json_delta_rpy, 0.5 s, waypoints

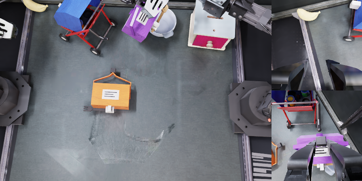R 284 -27 247, 29 60 -75, 90 -43 0, 20. L 207 412 162, 46 -11 -88, -24 -97 -1, 33. Camera -196 -25 939, 26 0 -97, 4 -100 1

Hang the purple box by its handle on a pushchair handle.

{"right": {"position": {"x": 1.3, "y": 4.9, "z": 7.5}, "rotation": {"roll": 1.6, "pitch": 0.1, "yaw": -0.4}, "grip": 0.00}, "left": {"grip": 0.54}}
